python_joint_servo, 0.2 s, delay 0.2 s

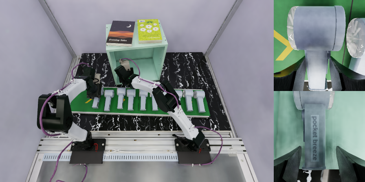R joints 47 144 116 -14 32 22, 483 100 44, 82 10 -57, 14 -99 4, 58. L joints -3 91 56 -38 0 1, 298 295 60, 30 -1 -95, -5 -100 0, 38. Camera -117 8 853, 51 1 -86, 1 -100 -1
right.servo_j([0.820, 2.522, 2.020, -0.237, 0.567, 0.385])
right.gripper.move(0.058)
left.servo_j([-0.053, 1.581, 0.970, -0.657, -0.001, 0.010])
left.gripper.move(0.038)

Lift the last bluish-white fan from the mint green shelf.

right.servo_j([0.818, 2.569, 2.061, -0.211, 0.552, 0.382])
right.gripper.move(0.000)
left.servo_j([-0.051, 1.582, 0.960, -0.642, 0.009, 0.010])
left.gripper.move(0.059)
